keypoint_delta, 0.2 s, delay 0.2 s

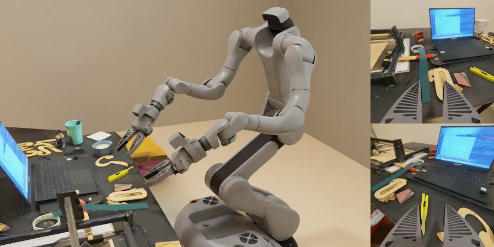R -268 730 1656, -51 58 -63, -78 -1 63, 59. L -137 727 1373, -84 54 -11, -14 0 99, 52. Base. Camera 824, 0 34 94, 100 0 0

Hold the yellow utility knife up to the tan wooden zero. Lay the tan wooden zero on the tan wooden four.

R501503502505500497498501503 L500500500499500504501500495 B500500500
